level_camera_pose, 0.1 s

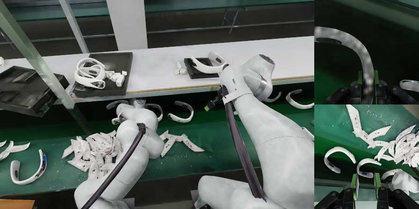R 269 629 503, -36 93 9, -77 -24 -59, 32. L -262 980 816, -40 77 50, 82 5 57, 20. Camera 1073, -2 76 64, 100 3 0
R567657376464593509423476441032 L434745454460577550582505557020

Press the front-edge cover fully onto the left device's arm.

R567658375463592515422478441032 L428754457449577539568508573000
